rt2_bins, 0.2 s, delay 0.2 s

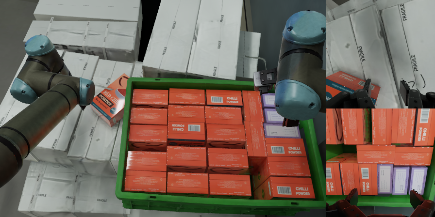R 570 -268 350, 4 -21 -98, 98 18 0, 87. L 600 404 87, -3 -13 -99, 20 97 -14, 51. Camera 113 -30 1061, 48 10 -87, 21 -98 0

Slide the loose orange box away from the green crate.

0 128 128 128 128 128 128 0 138 127 127 128 128 118 108
